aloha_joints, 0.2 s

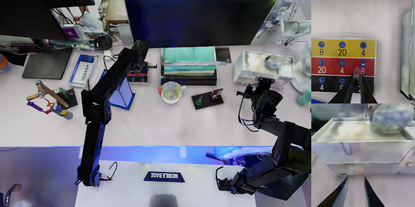R joints -17 101 40 39 -8 -2, 444 -410 66, 90 -12 -42, -14 -99 0, 27. L joints -18 139 125 -54 -11 -19, 527 140 55, 38 4 -92, 4 -100 -2, 11. Camera 7 5 866, 38 5 -92, 5 -100 -4
[-0.310, 2.422, 2.180, -0.936, -0.201, -0.339, 0.13, -0.295, 1.768, 0.694, 0.679, -0.147, -0.041, 0.31]

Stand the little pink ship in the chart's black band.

[-0.313, 2.439, 2.200, -0.927, -0.207, -0.345, 0.00, -0.295, 1.768, 0.694, 0.679, -0.147, -0.041, 0.32]
